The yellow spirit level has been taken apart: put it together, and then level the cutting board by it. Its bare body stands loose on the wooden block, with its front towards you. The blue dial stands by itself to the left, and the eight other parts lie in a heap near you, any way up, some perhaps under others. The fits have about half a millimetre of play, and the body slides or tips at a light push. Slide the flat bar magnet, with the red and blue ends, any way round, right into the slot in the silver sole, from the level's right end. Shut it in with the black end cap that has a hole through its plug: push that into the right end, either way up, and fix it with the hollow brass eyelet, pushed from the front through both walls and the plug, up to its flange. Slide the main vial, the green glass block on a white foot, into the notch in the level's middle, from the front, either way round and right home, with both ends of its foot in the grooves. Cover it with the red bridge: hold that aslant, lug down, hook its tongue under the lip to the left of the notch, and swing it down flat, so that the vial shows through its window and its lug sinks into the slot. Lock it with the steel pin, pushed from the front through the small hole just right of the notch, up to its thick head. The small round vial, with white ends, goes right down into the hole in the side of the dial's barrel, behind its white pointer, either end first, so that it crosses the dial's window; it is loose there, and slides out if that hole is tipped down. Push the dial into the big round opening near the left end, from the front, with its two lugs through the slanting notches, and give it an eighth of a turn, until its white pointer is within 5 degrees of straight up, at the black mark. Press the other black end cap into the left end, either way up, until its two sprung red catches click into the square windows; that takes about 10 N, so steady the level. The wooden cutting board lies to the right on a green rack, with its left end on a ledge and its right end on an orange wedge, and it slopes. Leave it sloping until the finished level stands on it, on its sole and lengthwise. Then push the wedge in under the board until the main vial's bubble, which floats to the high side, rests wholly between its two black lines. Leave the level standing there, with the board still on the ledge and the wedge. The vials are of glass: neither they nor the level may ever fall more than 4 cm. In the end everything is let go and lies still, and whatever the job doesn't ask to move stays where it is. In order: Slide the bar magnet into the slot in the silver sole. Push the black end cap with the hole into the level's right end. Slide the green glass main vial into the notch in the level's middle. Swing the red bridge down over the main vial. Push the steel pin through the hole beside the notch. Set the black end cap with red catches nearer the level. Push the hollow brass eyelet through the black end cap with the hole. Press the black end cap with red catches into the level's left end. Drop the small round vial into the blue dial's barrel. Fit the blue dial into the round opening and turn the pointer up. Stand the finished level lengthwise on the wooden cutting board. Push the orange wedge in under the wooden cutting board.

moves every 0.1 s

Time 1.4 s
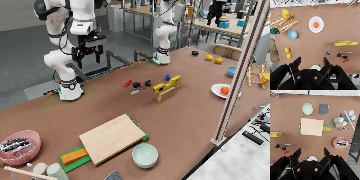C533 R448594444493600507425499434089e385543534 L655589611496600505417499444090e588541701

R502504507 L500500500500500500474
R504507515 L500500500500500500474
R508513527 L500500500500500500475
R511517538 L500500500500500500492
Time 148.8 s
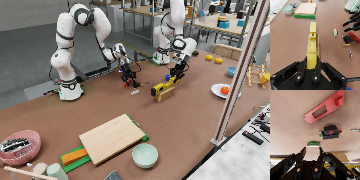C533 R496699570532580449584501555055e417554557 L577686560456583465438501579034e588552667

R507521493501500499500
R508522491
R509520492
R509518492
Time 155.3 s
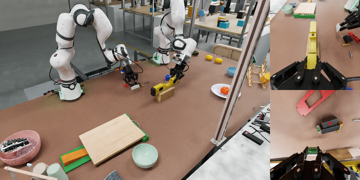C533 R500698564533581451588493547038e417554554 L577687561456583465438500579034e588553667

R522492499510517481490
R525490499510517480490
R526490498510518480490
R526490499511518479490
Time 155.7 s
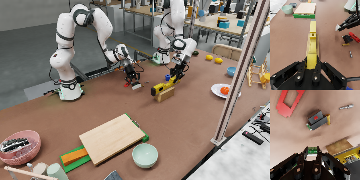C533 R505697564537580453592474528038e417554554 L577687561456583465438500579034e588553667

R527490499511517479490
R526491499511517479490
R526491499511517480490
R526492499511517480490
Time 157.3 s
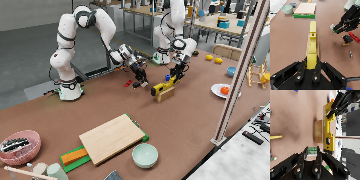C533 R525688562555567451541427446038e421556554 L577687561456583465438500579034e588553667

R530495502510518479490
R530495501510518479490
R530495501509517479490
R530496502509517479490
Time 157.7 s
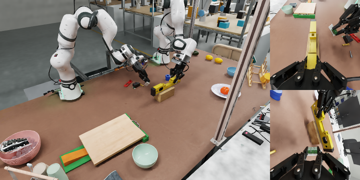C533 R530686562557563447517428432038e424558555 L577687561456583465438500579034e588553667

R530496502509517479490
R530496502509517478490
R530495502510518478490
R530495502510518478490
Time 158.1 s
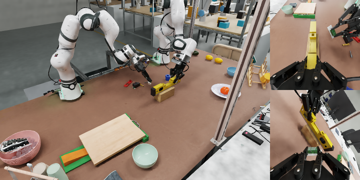C533 R534685561557559443494434425038e426560555 L577687561456583465438500579034e588553667

R530495502510518478490
R529496502509518479490
R528496502509518479490
R527497503510518479490
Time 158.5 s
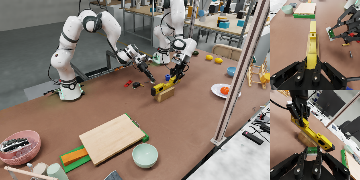C533 R541682561557554439466448422038e429563557 L577687561456583465438500579034e588553667

R526497503510519480490
R525497502510520480490
R525497502510520480490
R525497503511520480490
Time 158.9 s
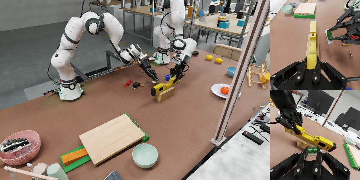C533 R546680561555552434444464425038e433567558 L577687561456583465438500579034e588553667

R524498503511520480490
R524498502511520480490
R524498502510520480490
R523499501509519481490
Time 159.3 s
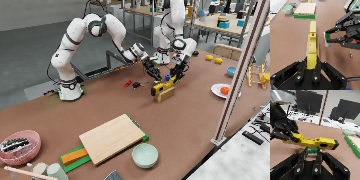C533 R552679560551550430426484434038e436570559 L577687561456583465438501579034e588553667

R522501500508517483490
R518503500505512488490
R515505498503508491490
R513505497501506493490
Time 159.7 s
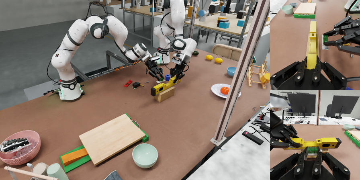C533 R556679560549550429419495441038e438574559 L577687561456583465438501579034e588553667

R512505495500505494490
R512505494500505495490
R512505494499504496490
R511505494499503496490
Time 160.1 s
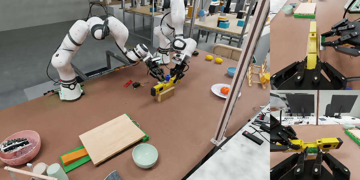C533 R557679558548550428418497443038e440575559 L577687561456583465438501579034e588553667

R509505496499503496490
R508504498499503496490
R507503499499502496490
R506503500499502496490
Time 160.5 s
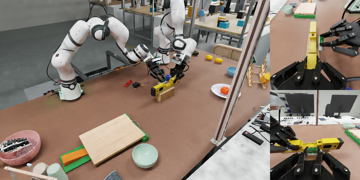C533 R558680557548550428417497444038e440576559 L577687561456583465438501579034e588553667

R506502500499502496490
R506502500499502496490
R506502500499502497490
R505501501
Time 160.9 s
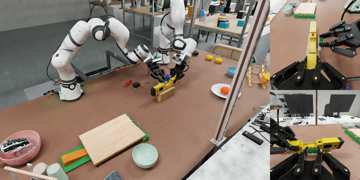C533 R559681557547550427416499445038e441577559 L577687561456583465438501579034e588553667

R504500501
R502498501
R501497500
R501497500
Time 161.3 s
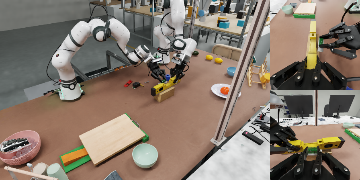C533 R560681557547548426416500446038e442578560 L577687561456583465438501579034e588553667

R500498499
hold
hold
hold
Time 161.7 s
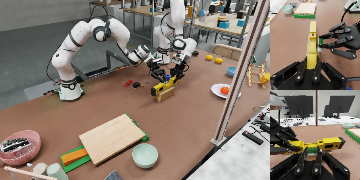C533 R560681557548548426416500446038e442578560 L577687561456583465438501579034e588553667

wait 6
R499499499500499499490
R499498499
R500497498499500498490
R500496498500500497490
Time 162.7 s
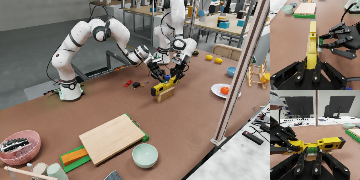C533 R560681557549547426416500445038e442578560 L577687561456583465438501579034e588553667

R502496496
R502496495
R503497494
R504497494
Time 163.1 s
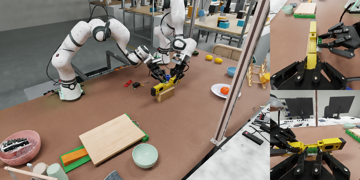C533 R560680556549546426416502446038e442578560 L577687561456583465438501579034e588553667

R504498496
R504498498
R503500500
R503502501
R504504501
R504506501
R504507502
R504507503
R506507504
R507507505
R510506507
R512506509
R514506510
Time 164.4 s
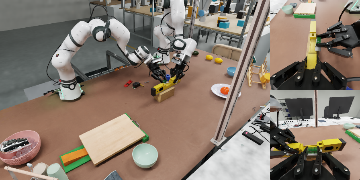C533 R561680555549545426416502446038e442578560 L577687561456583465438501579034e588553667

R515506512
R514506511
R512506509
R510506506
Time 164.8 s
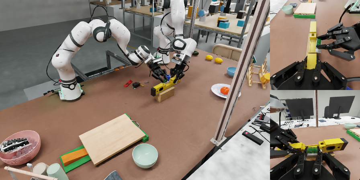C533 R562680556550545426416503446038e442579560 L577687561456583465438501579034e588553667

R508505504499499501490
R507505504
R506505503
R506505503
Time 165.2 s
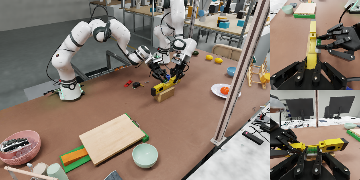C533 R562680556550545426416503445038e442579560 L577687561456583465438501579034e588553667

R506505503
R506505503
R506505503
R506505503
R506503503
R505501503
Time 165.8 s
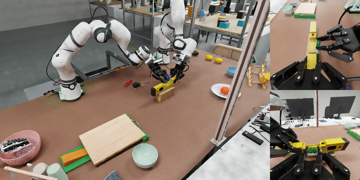C533 R563681556550545426417502445038e443581561 L577687561456583465438501579034e588553667

R503501502
R501501502
L498500500
L497500499
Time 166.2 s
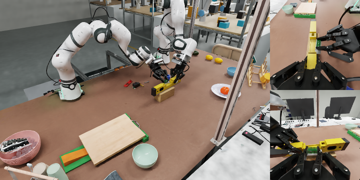C533 R564681556550545426417502445038e443581561 L578687561456583465438500578034e588553667

L497500499
L497500499
R500501501 L497500499
L497500499
R501501500500498499490 L497500499
L498500499
R502501499501496498490 L498500499
R502501499501495498490 L497500499
R503501498501494499490 L498500499
R502501498501494499490 L497500499
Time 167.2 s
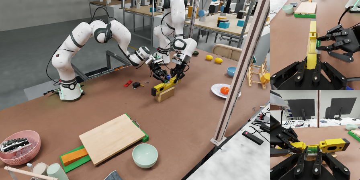C533 R564681556551544426418501443038e443581561 L578687561456583465438501578034e588553667

R502500498500494500490 L497499499
R502500498500494501490 L496498499
R501500498501494501490 L496498499
R501500498501494501490 L496498499
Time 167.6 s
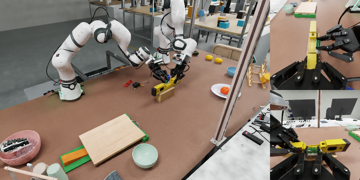C533 R565681556552543426418500442038e443581561 L578687561457583465438501578034e588553667

R501500498502494500490 L496498499
R501500498502494499490 L496498499
R501500498503494498490 L496498499
R501500497503494498490 L495498500
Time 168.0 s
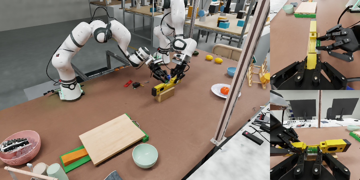C533 R565681556553543427419500441038e443581561 L578687561457583465438501578034e588553667

R501500498503494498490 L495498500
R501500498503494499490 L495498500
R501500498502494500490 L495498500
R501500498501495501490 L495498500
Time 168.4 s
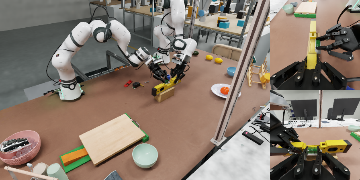C533 R565681556555543428420500440038e443580560 L578687561457583465438501578034e588553667

R501500498501495501490 L495498500
R501500498501494501490 L495498500
R501500497502494500490 L495498500
R501500497502494500490 L495498500
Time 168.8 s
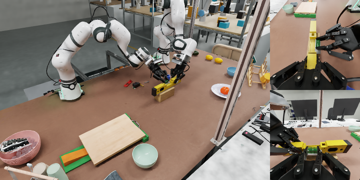C533 R565681556555543428421500439038e443580560 L578687561457583464438501578034e588553667

R501500497503495499490 L495498500
R501500497503495498490 L495498500
R501500496502496499490 L495498500
R500500495502497499490 L495498500
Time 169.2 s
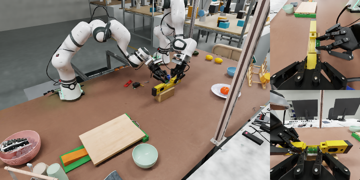C533 R565681556556543429422500438038e443580560 L578687561457583464437501578034e588553667

R500500495502497499490 L495498500
R500500495501497500490 L495498500
R500500495501497500490 L495498500
R500500495501497500490 L495498500
R500500495501497500490 L495498500
R500500495501497500490 L495498500
R500500495501497500490 L495498500
R500500495501497500490 L495498500
R500500495501497500490 L495498500
R500500495501497500490 L495498500
R500500495501497500490 L495498500
R500500495501497500490 L495498500
R500500495501497500490 L495498500
R500500495501497500490 L495498500
R500500495501497500490 L495498500
R500500495501497500490 L495498500
R500500495501497500490 L495498500
R500500495501497500490 L495498500
R501500494501497500490 L495498500
R502500493501497500490 L495498500
R504500491501497500490 L495498500
R505500489501497500490 L495498500
R507500487 L495498500
R509500485 L495498500
R511500484 L495498500
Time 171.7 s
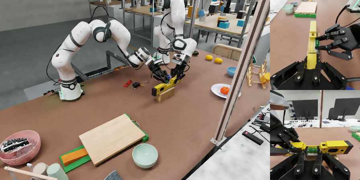C533 R566681555556543429422500438038e443580560 L578687561457583464437501578034e588553667

R512500482 L495498500
R511500484500498500490 L495498500
R510500487 L496499500
R508500490 L496499500
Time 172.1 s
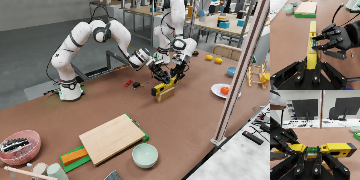C533 R567681553557543430422501437038e443580558 L578687561457583464438501578034e588553667

R507500490 L496499500
R507500490 L496499500
R507500490 L496499500
R507500490 L496499500
R507500491 L496499500
R507500491 L496499500
R507500491 L496499500
R507500491 L496499500
R506500492 L496499500
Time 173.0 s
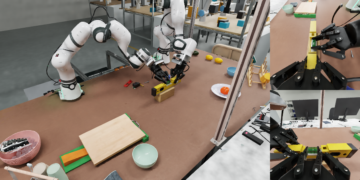C533 R568681552557543430422500437038e443580558 L578687561457583464438501578034e588553667

R506500492 L496499500
R506500492 L496499500
R505500493 L496499500
R504500494 L496499500
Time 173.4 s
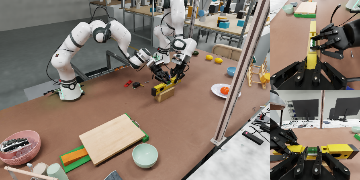C533 R568681551558542430423500437038e443580558 L578687560457583464438501578034e588553667

R503500496 L496499500
R503500496 L496499501
R503500496 L496499501
R503500496 L496499501
R503500496 L496499501
R503500496 L496499501
R503500496 L496499501
R503500496 L496499501
R503500496 L496499501
R503500496 L496499500
R502500496500499500514 L496499500
R501500497500499500511 L496499501
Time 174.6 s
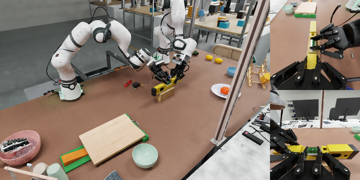C533 R568681551558542430423500436040e443580558 L578687560457583465438501578034e588553667

R499500498500500500511 L496499501
R498501499500500500508 L497499500
R498500501 L498499500
R498500501 L498499500
R498500501 L498499500
R498500501 L498499500
R496499503 L498499500
R494498505 L498499500
R490495510 L498499500
R486492515 L498499500
R482489519 L498499500
